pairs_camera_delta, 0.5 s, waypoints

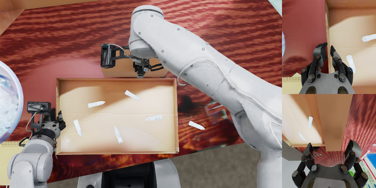R -3 -112 721, -8 11 99, 2 -99 11, 108. L -318 76 810, -3 -54 84, 100 2 5, 9. Camera 850, 5 -12 -99

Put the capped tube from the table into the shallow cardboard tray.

R: position x=+144 y=+141 z=+21 rotation rx=-0.1 ry=-3.3 rz=+14.0 grip=-63 | L: position x=+0 y=+0 z=+0 rotation rx=-0.1 ry=+0.0 rz=+0.0 grip=-9
